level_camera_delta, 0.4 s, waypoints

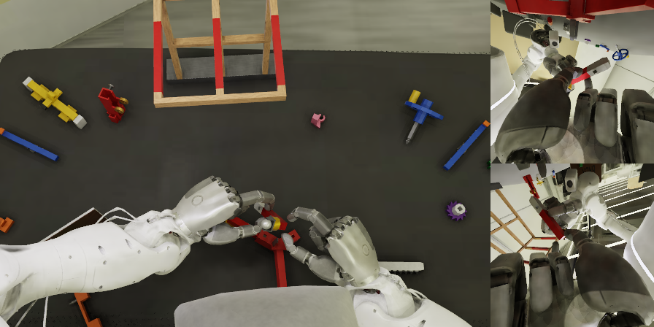R 77 858 173, -91 16 39, -27 50 -82, 23, tips -48 -75 196, -45 -104 196, -28 -73 100, -8 -77 94, 10 -85 84. L 40 891 204, 88 47 3, 23 -48 85, 12, tips -44 83 190, -45 103 189, -28 77 99, -7 79 94, 11 85 83. Camera 1015, 0 95 32, 100 0 0

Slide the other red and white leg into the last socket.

R493501503500500500503t500499500i500501500m500500500 L500500500500500500488t500500500
